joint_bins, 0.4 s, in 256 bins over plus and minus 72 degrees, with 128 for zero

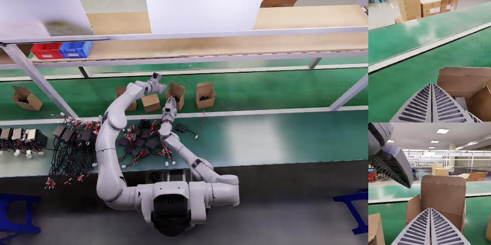R joints -59 7 -42 -64 18 -3 -49, 759 9 126, 98 -14 -15, -14 -99 0, 0. L joints -17 15 136 -47 -121 21 -12, 832 54 177, 62 -39 -68, -53 -85 0, 0. Camera -139 -45 1310, 50 -2 -87, -4 -100 0

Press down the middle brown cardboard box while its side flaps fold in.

128 129 129 128 127 128 128 0 128 128 128 128 128 128 128 0
